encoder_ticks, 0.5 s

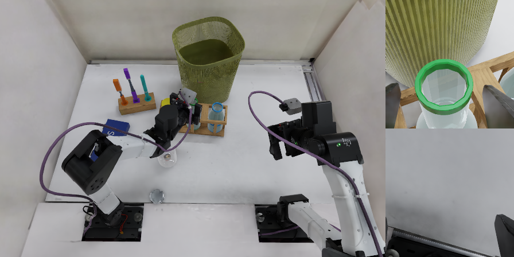R joints 8 50 67 -71 -6 -8, 180 -265 229, 55 18 -81, 32 -95 0, 81. L joints -40 95 44 46 -12 -1, 390 23 162, 88 -47 -11, -47 -88 0, 61. Camera -167 14 940, 50 1 -87, 0 -100 -1
2137,2616,2810,1242,1979,1952,81,1590,3131,2546,2569,1910,2039,61

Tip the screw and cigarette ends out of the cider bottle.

2137,2616,2810,1242,1979,1952,82,1590,3133,2544,2573,1913,2039,20
